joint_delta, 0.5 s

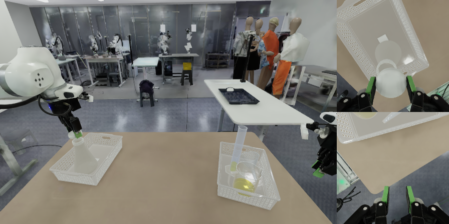R joints 7 -41 -35 -153 -15 120 -70, 333 -559 154, 11 13 -98, 84 -54 3, 29. L joints -7 -18 3 -130 -3 117 35, 479 369 216, 8 -6 -99, -58 -82 0, 52. Camera -74 -36 591, 90 1 -45, 1 -100 -1

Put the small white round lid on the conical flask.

R500500500500500500500499 L506494506489508510504459
